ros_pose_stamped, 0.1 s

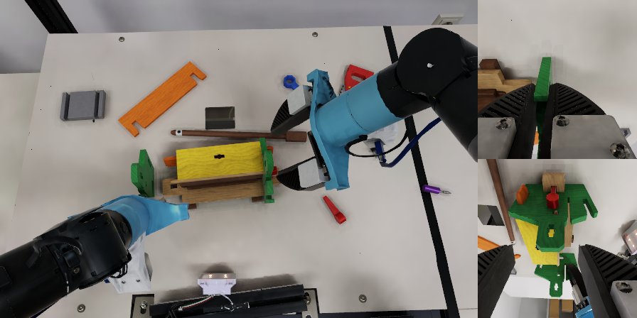R 288 -105 143, 2 51 -86, -100 -5 -5, 63. L 229 121 61, 36 4 -93, -8 100 1, 10. Camera 105 -31 619, 34 -1 -94, -3 -100 0
right_pose: {position: {x: 0.2878, y: -0.1053, z: 0.1425}, orientation: {x: -0.705, y: 0.658, z: 0.174, w: 0.199}}
right_gripper: {position: 0.0633}
left_pose: {position: {x: 0.2286, y: 0.1210, z: 0.0611}, orientation: {x: -0.037, y: 0.982, z: 0.014, w: 0.184}}
left_gripper: {position: 0.0099}

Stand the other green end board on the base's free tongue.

right_pose: {position: {x: 0.2877, y: -0.1053, z: 0.1424}, orientation: {x: -0.705, y: 0.658, z: 0.174, w: 0.199}}
right_gripper: {position: 0.0611}
left_pose: {position: {x: 0.2294, y: 0.1195, z: 0.0618}, orientation: {x: -0.042, y: 0.982, z: 0.010, w: 0.184}}
left_gripper: {position: 0.0000}
